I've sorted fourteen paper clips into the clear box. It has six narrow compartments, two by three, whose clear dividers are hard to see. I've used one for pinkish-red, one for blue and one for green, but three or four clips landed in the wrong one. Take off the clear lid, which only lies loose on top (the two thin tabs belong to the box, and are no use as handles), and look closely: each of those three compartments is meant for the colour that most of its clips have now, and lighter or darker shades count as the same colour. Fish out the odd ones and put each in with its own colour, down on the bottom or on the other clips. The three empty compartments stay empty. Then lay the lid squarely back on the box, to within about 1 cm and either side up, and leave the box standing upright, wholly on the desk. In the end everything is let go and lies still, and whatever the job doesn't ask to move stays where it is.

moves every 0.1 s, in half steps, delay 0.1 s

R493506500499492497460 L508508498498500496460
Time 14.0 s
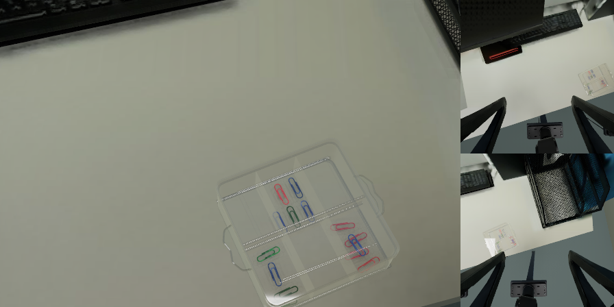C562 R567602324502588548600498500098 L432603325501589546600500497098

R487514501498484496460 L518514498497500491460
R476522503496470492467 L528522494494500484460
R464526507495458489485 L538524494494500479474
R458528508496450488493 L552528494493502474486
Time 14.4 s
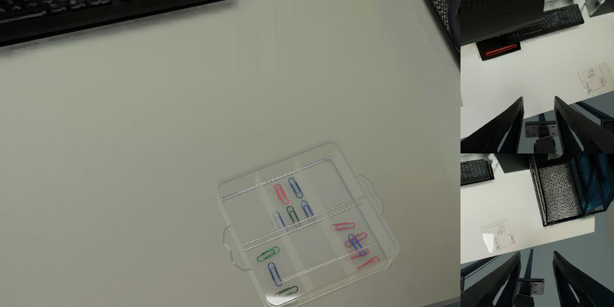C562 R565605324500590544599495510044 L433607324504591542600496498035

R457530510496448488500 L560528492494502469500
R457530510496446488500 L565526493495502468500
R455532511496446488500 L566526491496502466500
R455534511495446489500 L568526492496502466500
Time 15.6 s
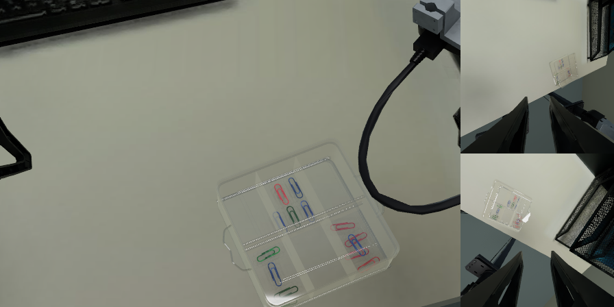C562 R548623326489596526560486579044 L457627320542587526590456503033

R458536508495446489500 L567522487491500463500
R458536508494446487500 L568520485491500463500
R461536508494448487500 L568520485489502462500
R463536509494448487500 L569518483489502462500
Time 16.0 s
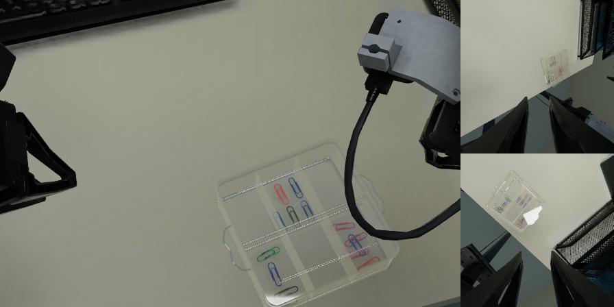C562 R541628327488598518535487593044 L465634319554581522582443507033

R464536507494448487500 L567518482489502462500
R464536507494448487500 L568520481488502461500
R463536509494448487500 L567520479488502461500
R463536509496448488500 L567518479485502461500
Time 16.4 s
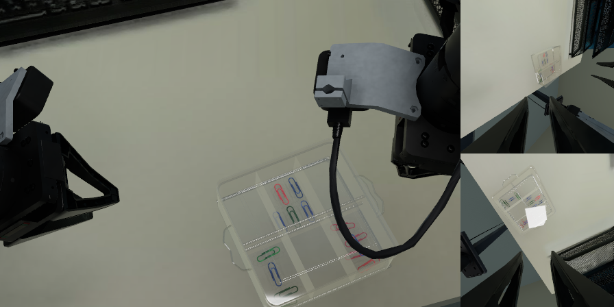C562 R536634328491599510509491599044 L474640318566573519573432509033

R462536511496446488500 L565518478484502463500
R466530508496450488500 L562516479484502463500
R470526509498456489500 L555516479482502466500
R473518511501462491500 L546514478481502471500
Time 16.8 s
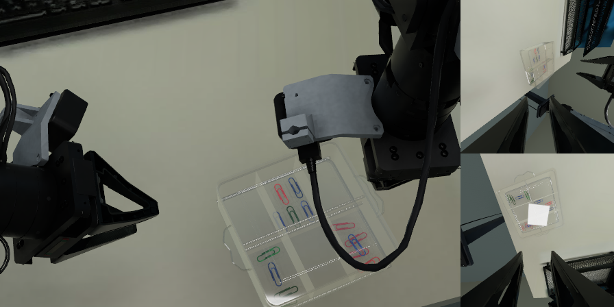C562 R531641328495600503484497599044 L482645317576563517562422512033

R482508512503474495500 L534504482484502477500
R482506512502478497500 L528502483486502481500
R484504513502482497500 L528500487491504482500
R481506514502480497500 L529504486489504483500
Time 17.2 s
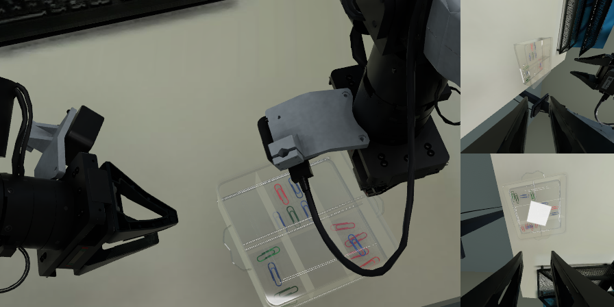C562 R529643328498600500472499596044 L485647316580558515556419516033

R480502516504482498500 L527504484491506484500
R480500516504482498500 L527504484491504484500
R479500517504482498500 L526504486491504484500
R481498518506484499500 L523502484490504486500
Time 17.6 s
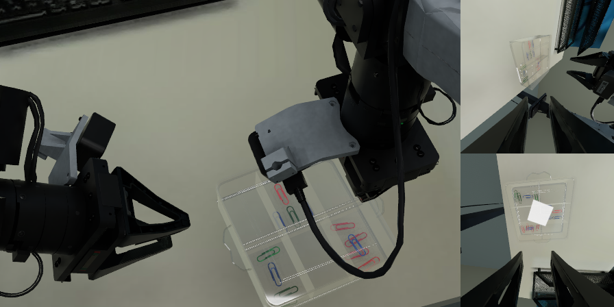C562 R528646328500600498465502593044 L488649316583554514552416518033

R484494516506490499500 L517500485492506487500
R486490517507494500500 L513496487495506489500
R489490517506496502500 L512494489497506491500
R489490517506496502500 L511492491498506492500
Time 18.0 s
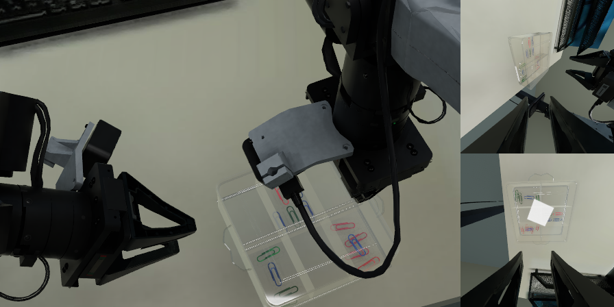C562 R527646328501600498462502592044 L489650315584553513550416520033

R489490517506496502500 L511492491497506493500
R489492512506498502500 L508494491499504494500
R493496507 L506496494
R498498503 L502498497
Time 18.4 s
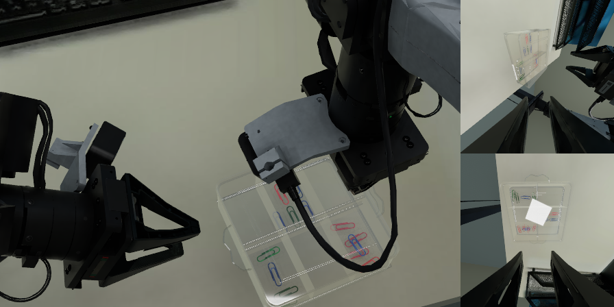C562 R526645330500600500460500592044 L490649314586551511548415520033

hold
hold
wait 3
R516512506 L500526507504504493500
R530524513 L503554514507508486500
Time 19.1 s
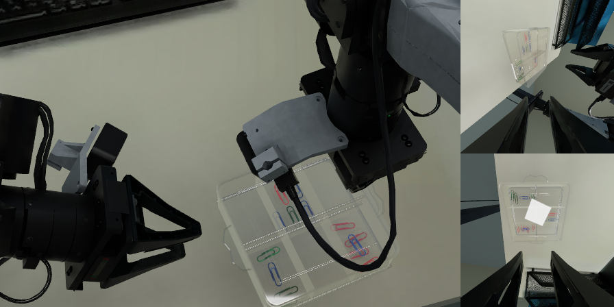C562 R525645331500600502460498592044 L490649315587549511547413517033

R550542514 L504580508506508477500
R567558508495502497500 L504586498504506472500
R553550497491500496500 L501556491499502480500
R543554490491498496500 L507536490488500485500
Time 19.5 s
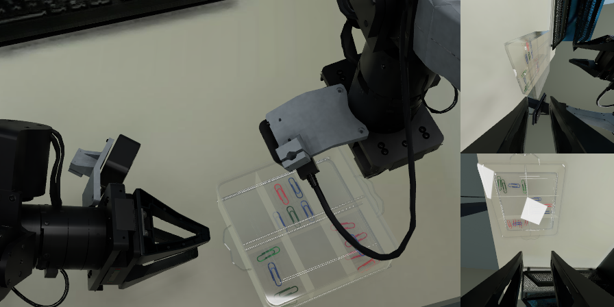C562 R532650335499600505461495592044 L492662316592537511536407509033

R536558493492498497500 L515518503493500488500
R538560489492500497500 L516522506491500492500
R530546484489500498500 L511520498486500496500
R522542481489500498500 L511514498489498498500
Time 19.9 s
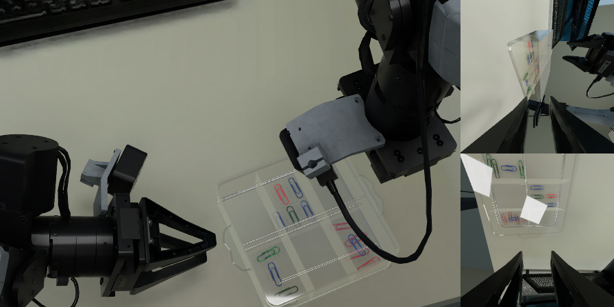C562 R536656337499600506460494591044 L494665318594532511531405508033

R518542483491500499500 L512508501493498500500
R519544482491502499500 L511510502492498502500
R519542479489502498500 L507512504492498502500
R516538479491502499500 L506512509
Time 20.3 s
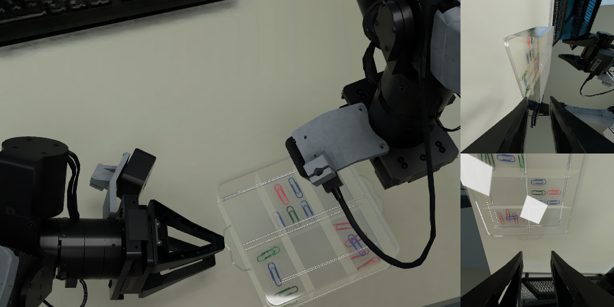C562 R537659338499600506459494591044 L496664317595531510530405510033

R515538481491502499500 L508510510
R516532479491504499500 L505508511
R514532478489504498500 L504508512
R514532478491504499500 L506508513
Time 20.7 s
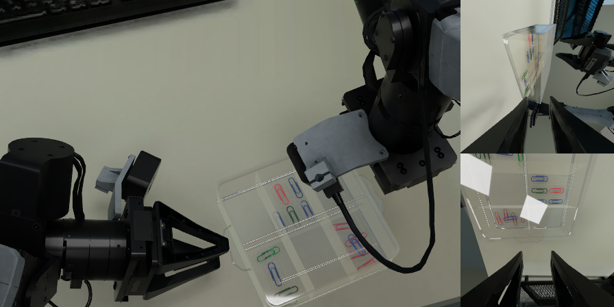C562 R537662338499600506459494591044 L497665317595530509529405511033

R513530480491502499500 L504506515
R514524478489502498500 L503508514499496504500
R513520480491502499500 L500508514501496503500
R513518480491504499500 L500506514502496504500
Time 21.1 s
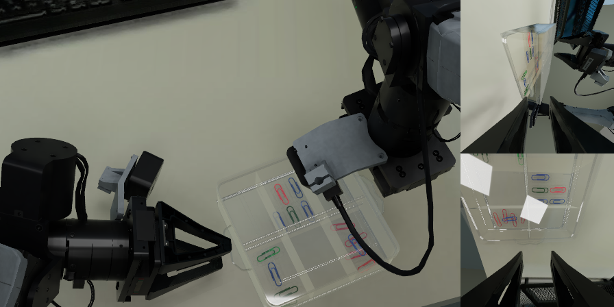C562 R537663338499600506459494591044 L498665317595530509529405511033

R513518480491504499500 L500506514501496503500
R513518480491504499500 L500506514501496503500
R509516482493502500500 L500504514
R506510487 L501500513
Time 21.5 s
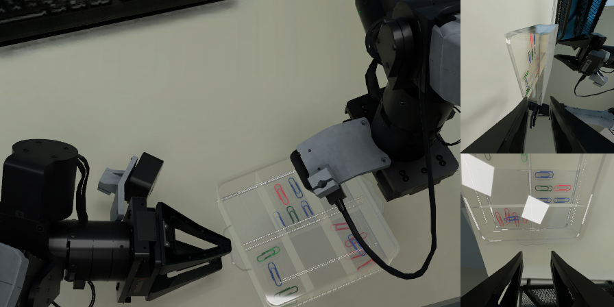C562 R539665336500600504460497592044 L497666317594531509530405512033

R502504494 L502498511
L501498506
hold
hold
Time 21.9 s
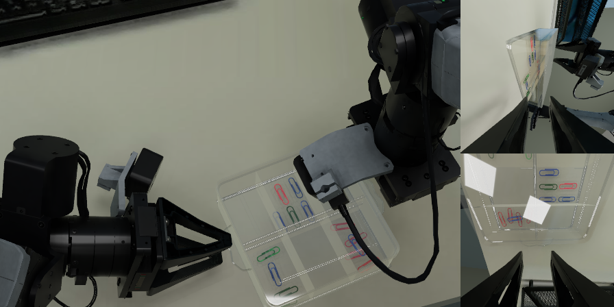C562 R539665336500600503460497592044 L498666318594532510531405511033

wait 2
R489500495
R479500491497500501500
R473500487
R464500488
R462500485
R462500485498502499500
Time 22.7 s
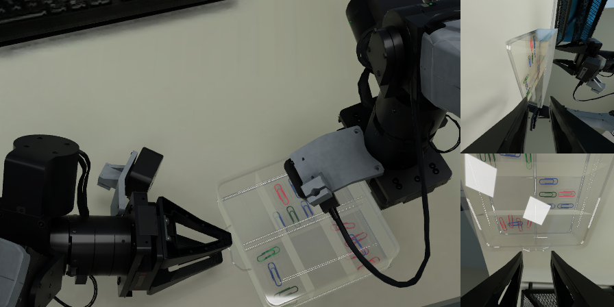C562 R535666334500600502459498591044 L498666318594532510531405511033

R465498484
R470496487
R476496489
R476496489498504499500
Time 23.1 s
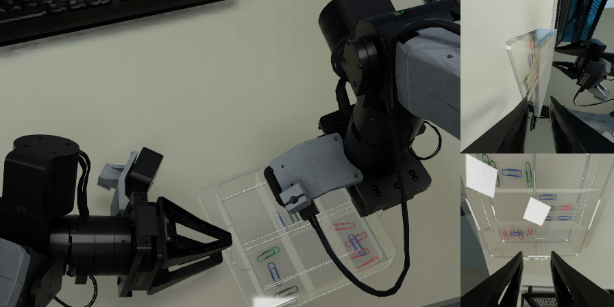C562 R531666333500600502459498591044 L498666318594532510531405511033

R476496489
R476496489
R478496493
R484496494
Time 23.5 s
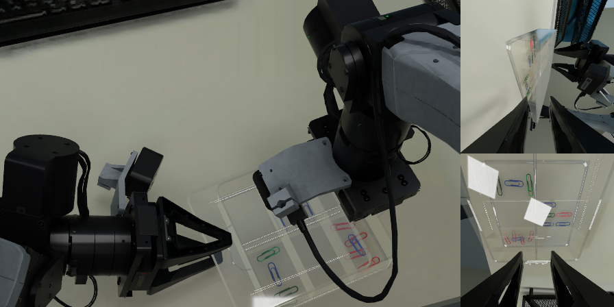C562 R529666331500600501460499592044 L498666318594532510531405511033

R489496495
R491496496
R491496496
R491496496
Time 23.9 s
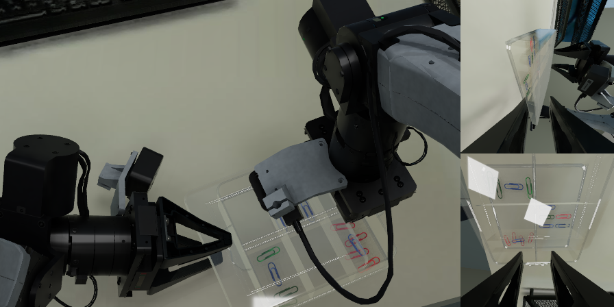C562 R528666331500600501460499592044 L498666318594532510531405511033

R494496498
R497496501
R499496502
hold
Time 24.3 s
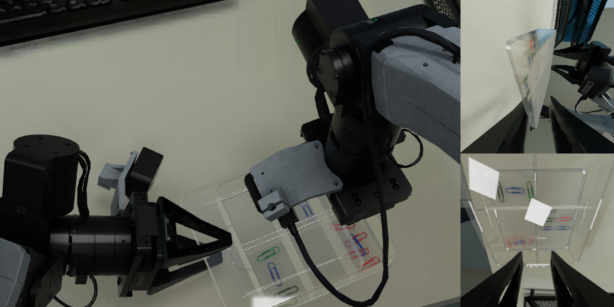C562 R527666331500600501461500592044 L498666318594532510531405511033

R501496503
R501496503
R501498503
R501498503
R501498503
R501498503
R501498503
L500488500500500500494
R501498503 L502476501500500500494
R498484506506500502500 L502456501503500499491
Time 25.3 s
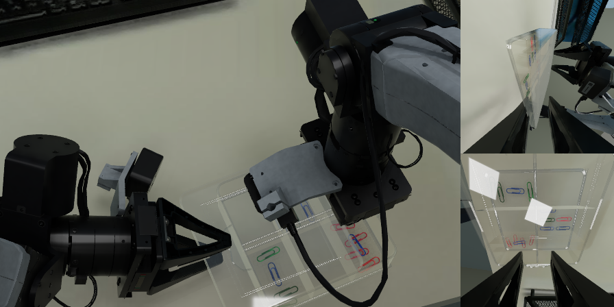C562 R527666330500600501461500592044 L498665318594532510531406513027

R497470508509500504500 L502442504504500501493
R495440511519500508500 L503444507504500501493
R493414514528498512500 L504450508506498499500
R494420513527500511500 L503470507
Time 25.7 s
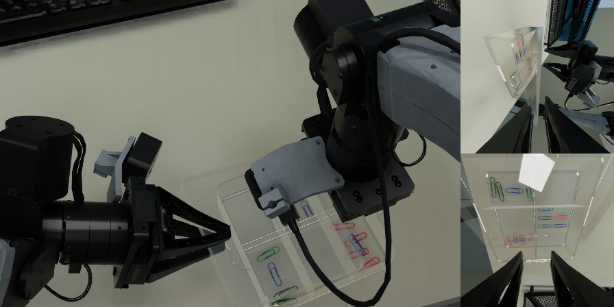C562 R527660332498600508461492592044 L498656318594532510531405511018

R497444508516512508500 L501486503502498501482
R498468503504524505500 L499496504499498502482
R498474503499536504500 L498482503502498501492
R496470509501546506500 L497464505502498501493
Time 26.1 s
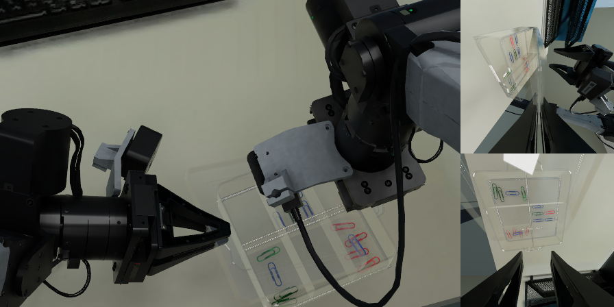C562 R527654331496599512469487594044 L498654318594532509531406513008

R494470508501550506500 L469460499504494501493
R496472507499554504500 L441464495507492500493
R496480507501540503500 L447480496510494499493
R497484508501538503500 L444486494517496497493
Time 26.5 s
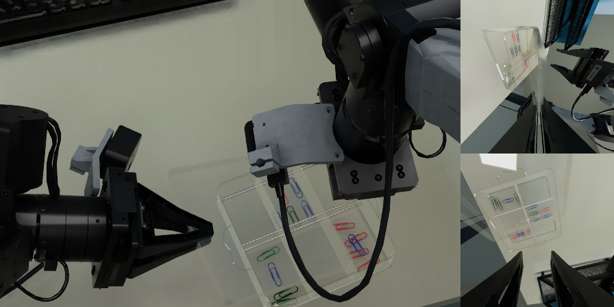C562 R527650331498599512491488599044 L492650316593534513532407518008

R497488505499538502500 L435494486514498497493
R495488504498536503500 L431494485516496498493
R495488504498538503462 L428488488524498497493
R496492502498538503462 L425482493529500496493
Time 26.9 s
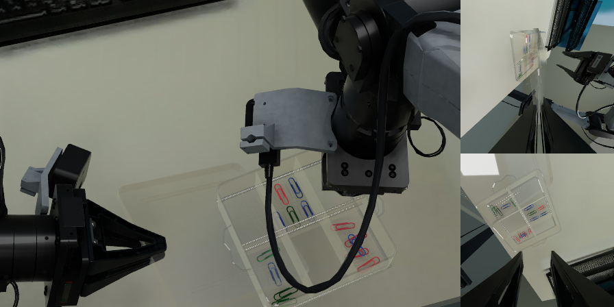C562 R527648330499599511508489599021 L481651312592536515531409528008

R493492503498536503485 L430482497534500496493
R493494500498538503500 L429490498539502499493
R493492500498540503500 L424494495538500501493
R494494501496538502500 L426500499541500503493
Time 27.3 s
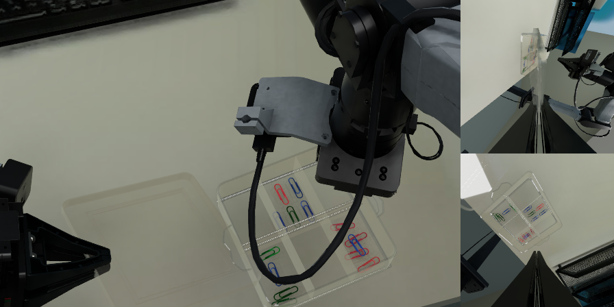C562 R526647329500600510525491596003 L468648309593533518526409532008

R492494502499538502500 L423504497543500507493
R492496502499536502500 L426508492535502509493
R494498498496534502500 L430512490531502511493
R496496502499528502500 L450514488526506512493
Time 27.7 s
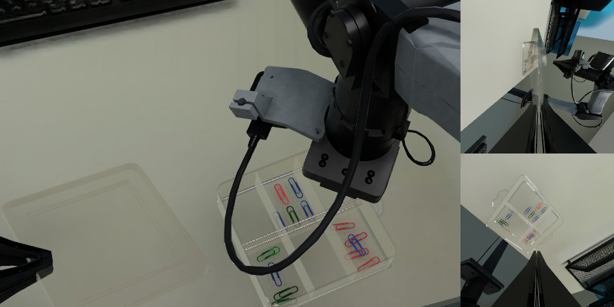C562 R525646328500600508541492591003 L456647308592530526524406523008

R493496500498534503500 L472514488518506509493
R489496495496542502500 L489512491511506505493
R488496492496548502500 L494508494506504502493
R487496491497552505500 L496506495
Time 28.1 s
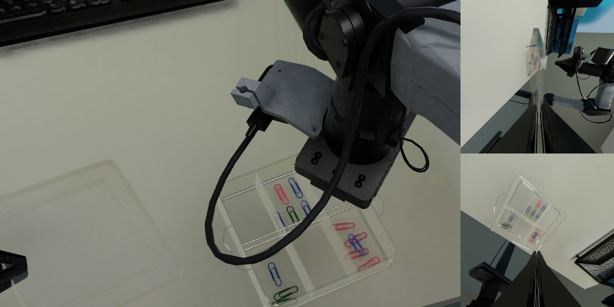C562 R524645326501600506556494583003 L453648307591532526529405515008

R487498491497556505500 L496506495
R486496488497556505500 L496506495
R487496487495556504500 L498504496
R487496487497554505500
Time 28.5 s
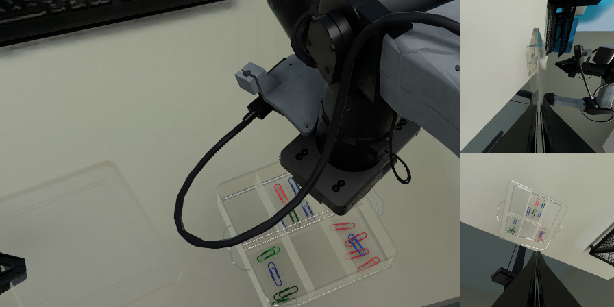C562 R523645323502600504575496566003 L453649307591531526529405514008

R488494492497542505500
R488494489498542506500
R486494488498542506500
R488492489498536506500
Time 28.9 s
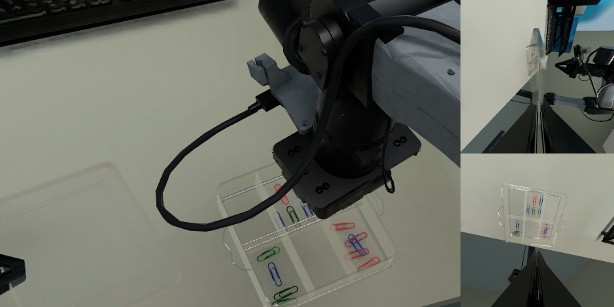C562 R522645322503600502587497549003 L453649307591531526529405514008

R491492492498526506500
R493492496499516504500
R494492498499508504500
R494492498499504504500
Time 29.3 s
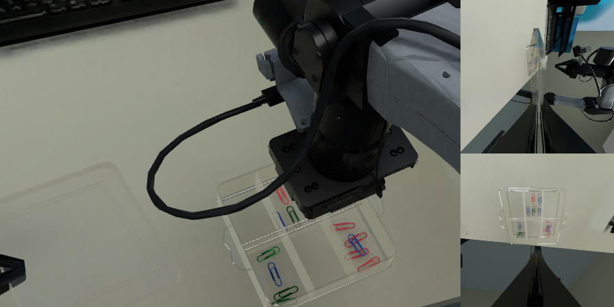C562 R521645321503600501591497541003 L453649307591531526529405514008

R496492499
R494492501
R496492502
R498494503
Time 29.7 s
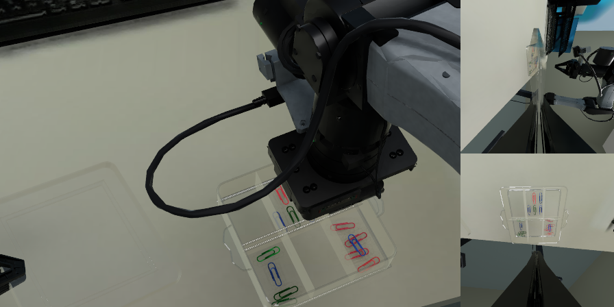C562 R521645320501600500592499540003 L453649307591531526529405514008

R499496502
hold
hold
hold
hold
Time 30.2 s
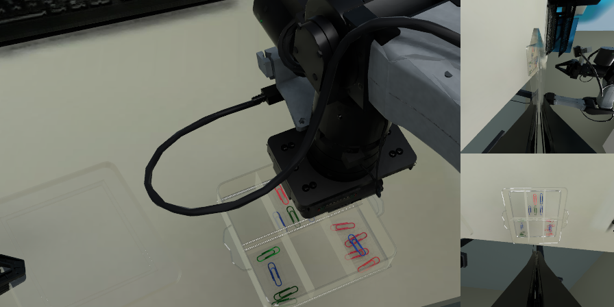C562 R520645320501600501592499540003 L453649307591531526529405514008

hold
hold
R496514509503500502496
R492530519505502503500
R489550524505502503500
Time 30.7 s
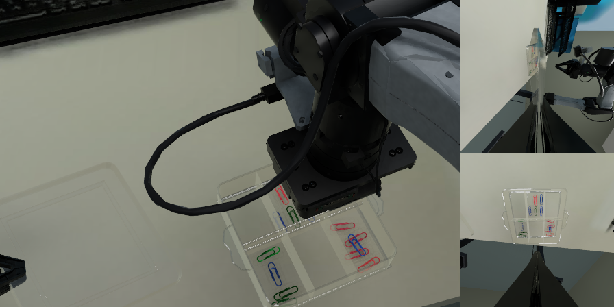C562 R519645323499600504592500539000 L453649307591531526529405514008

R491572521500504500500
R493586517497504498500
R493598517493504496500
R497596512491504496500
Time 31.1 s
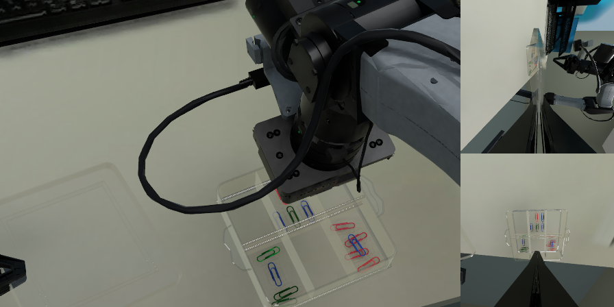C562 R516652329494599512592500538000 L453649307591531526529405514008

R499590509491504496500
R503574499492504494500
R507562493489504495500
R511552488489504495500
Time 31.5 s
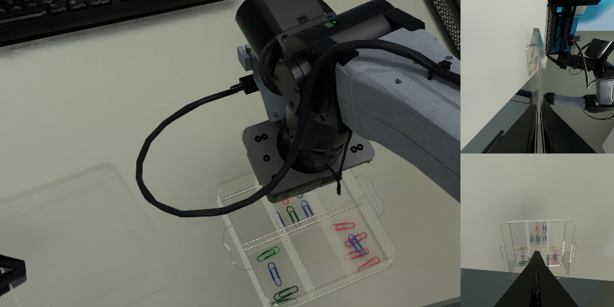C562 R514658333494599513593501537000 L453649307591531526529405514008

R509548489490502493500
R511562488486502493500
R511576488482502491500
R509582487481502489500
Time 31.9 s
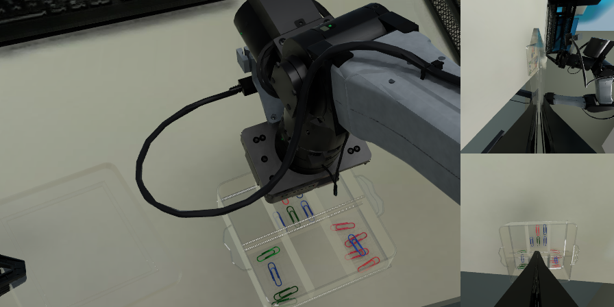C562 R514661333494599512593501537000 L453649307591531526529405514008

R510568485482502491500
R512560486484502492500
R511554488486502493500
R509556489486502493500
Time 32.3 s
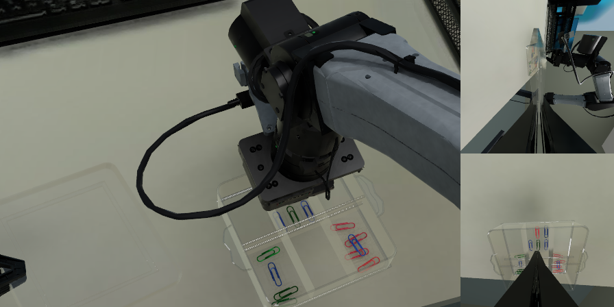C562 R514667333497600507593500537000 L453649307591531526529405514008

R508552491488502492500
R507546493490502493500
R507544493490500493515
R508546491490500493515
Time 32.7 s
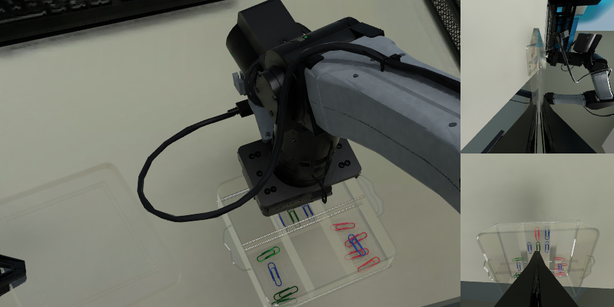C562 R514670332498600504593500537004 L453649307591531526529405514008

R508544491492500494510
R507538493492500494500
R509534489492500494500
R509534489492500494500
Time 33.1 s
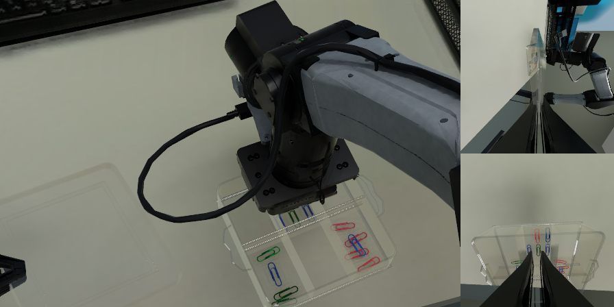C562 R514671333499600504593500537014 L453649307591531526528405514008

R509532489492500494500
R509532489492500494500
R508528491493500496500
R507518493
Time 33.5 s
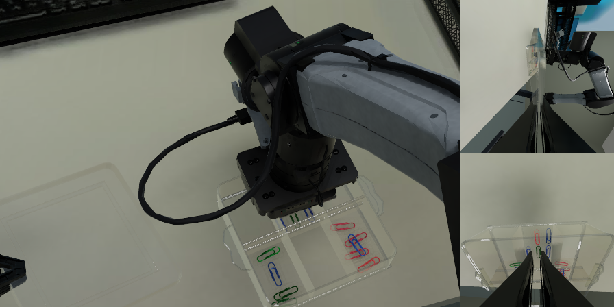C562 R514674332500600502593500537014 L453649307591531526528405514008

R506510492
R504508493
R503506495
R502504497
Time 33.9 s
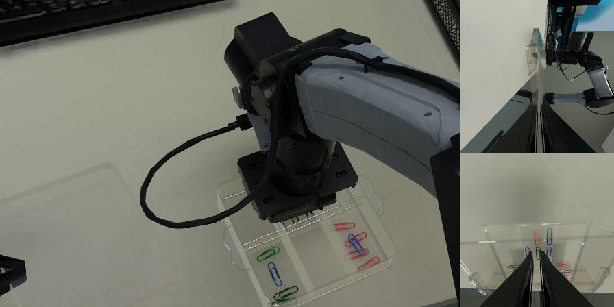C562 R515675331500600501593499537014 L453649307591531526528405514008

hold
hold
hold
R501510498498500499500
R501520498495500497500
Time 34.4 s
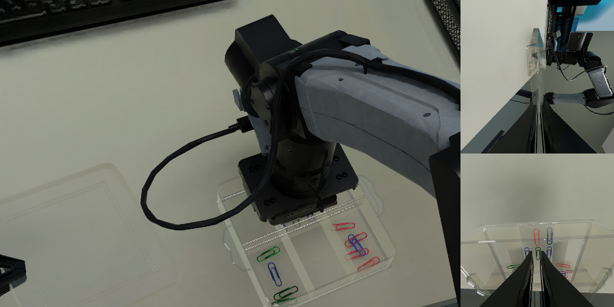C562 R515675331500600500593499537014 L453649307591531526528405514008

R502518497
R501510498
R501510498498500499493
R501510498497500498493
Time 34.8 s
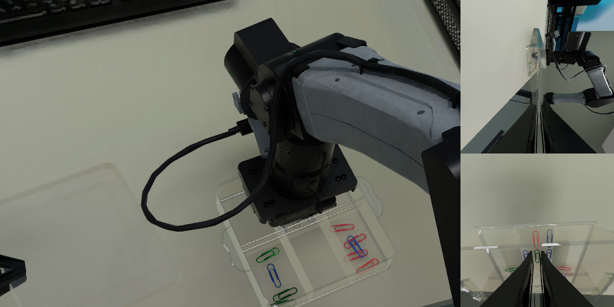C562 R515677331501600500593499537010 L453649307591531526528405514008

R502510497
R502510497
R502510497
R502510497
R500490500502500501500
R499472504505500503500
R498448506510500507500
R497426508516500508500
R493412510521500512500
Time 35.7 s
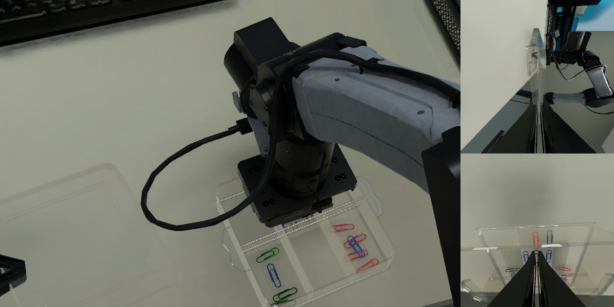C562 R515675331501600500593499537007 L453649307591531526528405514008

R492408512523500513500
R496432507516500508500
R498454503511500505500
R499464502507500504500
